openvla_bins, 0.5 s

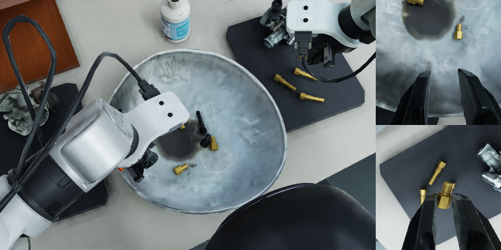R 199 -112 664, -32 26 91, 10 -95 30, 15. L -60 42 612, 20 21 96, 56 78 -29, 25. Camera 690, 0 -37 -93

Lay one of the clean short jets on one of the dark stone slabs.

151 125 148 128 131 119 0 145 138 146 123 127 130 81
